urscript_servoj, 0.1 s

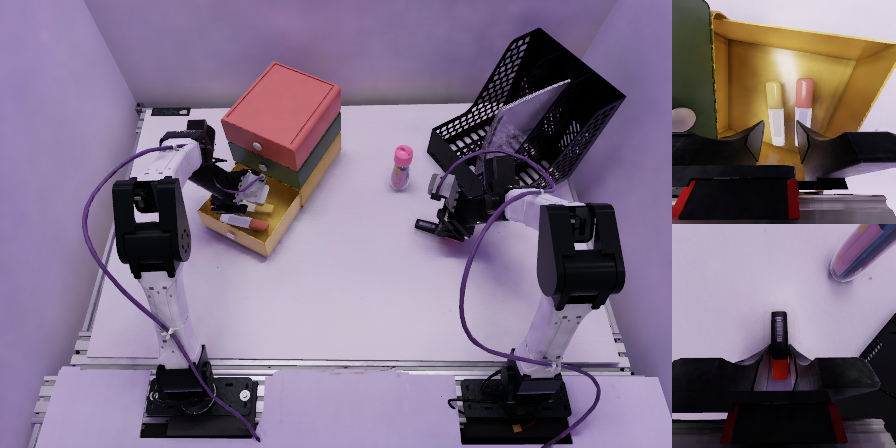R joints 2 108 60 -19 -43 -59, 376 -197 24, 26 69 -67, 94 -34 2, 27. L joints 2 123 93 -60 35 111, 425 255 49, 4 -56 -83, -94 26 -22, 49. Camera -171 25 972, 50 2 -86, 1 -100 -1
servoj([0.0284, 1.8856, 1.0507, -0.3360, -0.7563, -1.0378]) # right
rq_move(172) # right
servoj([0.0400, 2.1392, 1.6299, -1.0455, 0.6043, 1.9450]) # left
rq_move(103) # left

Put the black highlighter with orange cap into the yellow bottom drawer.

servoj([0.0508, 1.8535, 1.0569, -0.3504, -0.7211, -0.9629]) # right
rq_move(255) # right
servoj([0.0609, 2.0813, 1.7344, -1.2116, 0.5202, 1.7834]) # left
rq_move(101) # left
